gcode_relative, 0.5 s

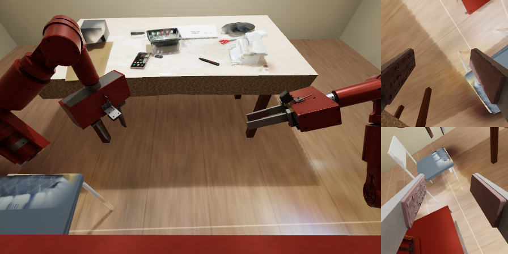R 445 -164 184, 6 89 -44, 89 -25 -38, 48. L 479 246 101, 0 0 -100, -82 57 0, 59. Base. Head 0 50. Camera 112 2 549, 65 0 -76, 0 -100 0

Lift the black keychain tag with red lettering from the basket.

T1 G91 G1 X25.0 Y82.4 Z29.2 A19.5 B-5.4 C3.1 S47.4
T2 G91 G1 X-0.3 Y-99.0 Z7.7 A0.3 B-0.4 C-40.1 S58.6
